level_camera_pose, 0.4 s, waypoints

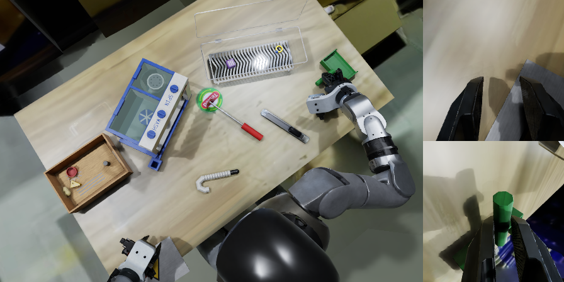R 318 806 308, -17 67 72, -45 -70 55, 13. L -148 805 -132, 30 79 54, 87 0 -49, 31. Camera 835, 0 99 16, 100 0 0
R580702327483567572455430555013 L463701217530579554587500451031

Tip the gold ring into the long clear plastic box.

R582703327487567573455430556000 L463701217530579554587500451032
